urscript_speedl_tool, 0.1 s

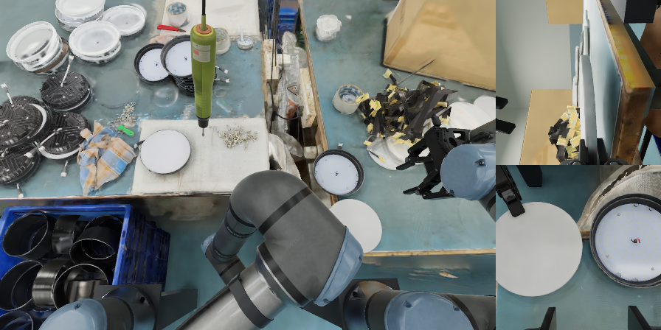R 388 563 220, -31 95 -1, -2 0 100, 60. L 241 703 103, 87 1 49, 0 100 0, 9. Camera 718, 1 91 41, 100 -1 0

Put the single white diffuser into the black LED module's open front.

speedl(in_tool([0.000, 0.000, 0.000, 0.00, 0.00, 0.00]), a=5) # right
rq_move(81) # right
speedl(in_tool([-0.172, -0.094, 0.081, -0.35, -0.42, -0.07]), a=5) # left
rq_move(255) # left
